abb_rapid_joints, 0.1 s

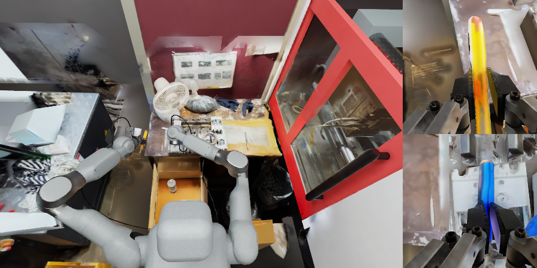R joints 28 86 -61 62 149 -23 68, 678 102 108, 44 8 -90, -3 -99 -10, 10. L joints -69 -38 114 -97 -130 26 -21, 638 297 159, 61 -8 -79, -14 -99 0, 14. Camera -83 -27 1283, 56 -3 -83, -2 -100 3
T_ROB_R: MoveAbsJ [28.5,85.6,-60.8,61.7,149.4,-23.4,68.3], vmax, fine, tool0;
T_ROB_R: g_MoveTo 9.9;
T_ROB_L: MoveAbsJ [-69.4,-37.8,113.6,-97.5,-130.2,26.0,-21.3], vmax, fine, tool0;
T_ROB_L: g_MoveTo 14.5;

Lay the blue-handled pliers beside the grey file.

T_ROB_R: MoveAbsJ [30.4,85.6,-59.7,61.6,151.1,-24.4,70.0], vmax, fine, tool0;
T_ROB_R: g_MoveTo 0.0;
T_ROB_L: g_MoveTo 0.0;
